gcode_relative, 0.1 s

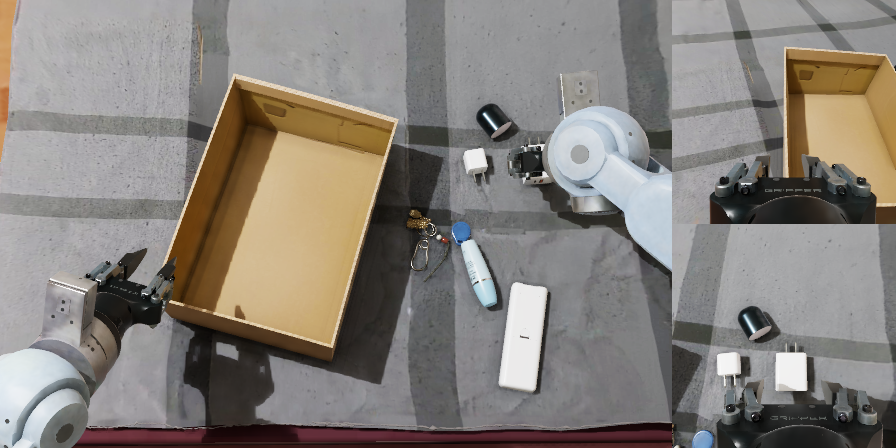R 596 -232 61, 34 -3 -94, 5 -100 5, 64. L 444 244 149, 67 -23 -70, -29 -96 3, 35. Camera 115 40 1234, 32 0 -95, -1 -100 0

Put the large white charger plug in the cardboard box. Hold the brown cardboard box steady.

T1 G91 G1 X2.3 Y1.5 Z-13.0 A0.3 B0.2 C-0.1 S62.6
T2 G91 G1 X6.0 Y-0.7 Z-11.4 A0.3 B0.1 C-0.1 S29.6
